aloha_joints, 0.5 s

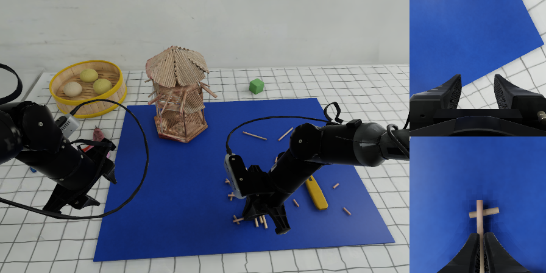R joints 30 109 -61 34 44 -94, 255 -40 22, -11 38 -92, 97 23 -3, 3. L joints -7 81 -51 -8 52 -58, 277 251 107, 18 -12 -98, -82 54 -22, 42. Camera 27 60 535, 66 -2 -75, -3 -100 0
[-0.120, 1.419, -0.895, -0.144, 0.912, -1.007, 0.42, 0.529, 1.908, -1.064, 0.585, 0.763, -1.641, 0.03]

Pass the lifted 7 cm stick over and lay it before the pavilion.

[-0.120, 1.419, -0.895, -0.144, 0.912, -1.007, 0.40, 0.529, 1.843, -1.123, 0.521, 0.871, -1.552, 0.00]
